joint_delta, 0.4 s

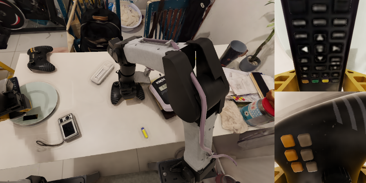R joints 26 123 89 -58 -1 113, 352 -51 26, -4 1 -100, -100 -5 4, 68. L joints 24 98 66 -57 1 3, 276 351 74, 2 0 -100, 36 -93 1, 47. Camera 56 -7 578, 44 -14 -88, -15 -98 8

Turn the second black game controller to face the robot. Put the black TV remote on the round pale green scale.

R496495501501517506459 L501521470530493515456
